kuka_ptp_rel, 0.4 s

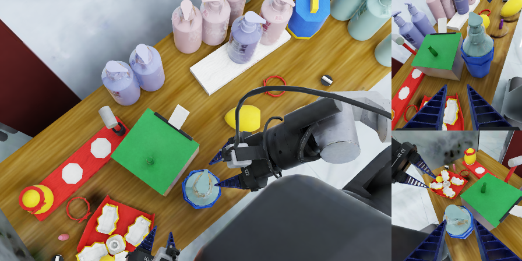R joints 17 -62 23 -140 -63 35 -117, 209 -93 248, 33 74 -59, 87 -48 -11, 47. L joints 10 66 -53 -135 -20 20 66, 194 80 201, 48 -66 -57, -87 -41 -26, 36. Camera 173 -1 1135, 15 -14 -98, -68 -73 0

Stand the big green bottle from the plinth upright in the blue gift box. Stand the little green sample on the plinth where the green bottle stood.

R: PTP_REL {A1 -17.29, A2 11.01, A3 4.70, A4 1.37, A5 12.69, A6 20.23, A7 15.05}
R: GRIP(40.0)
L: GRIP(36.3)
